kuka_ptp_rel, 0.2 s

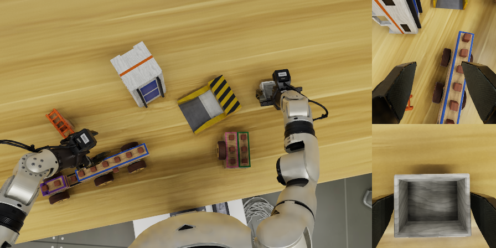R joints -35 -35 14 59 30 36 16, 350 -307 26, 51 -3 -86, -5 -100 0, 79. L joints -46 90 -72 -12 -56 12 -36, 261 171 162, 28 -57 -77, -91 -43 -1, 51. Camera 126 -11 894, 19 -4 -98, -18 -98 0

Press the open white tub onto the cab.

R: PTP_REL {A1 -0.12, A2 -0.01, A3 0.05, A4 0.20, A5 0.02, A6 -0.01, A7 0.07}
R: GRIP(76.1)
L: GRIP(51.3)
